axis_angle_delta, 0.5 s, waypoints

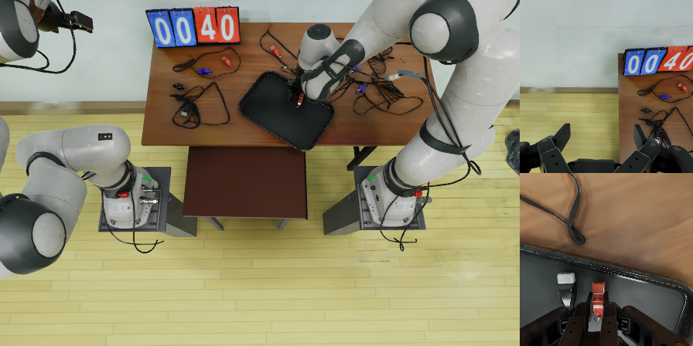R 364 -168 28, 0 0 -100, -35 -94 0, 17. L 347 515 399, 47 1 -88, 1 -100 -1, 89. Camera -275 14 1048, 30 -1 -95, -1 -100 1

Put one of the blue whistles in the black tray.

right position: 0.2 0.1 0.6; rotation: 0.20 -0.13 0.97 0.1; gripper: 3.2
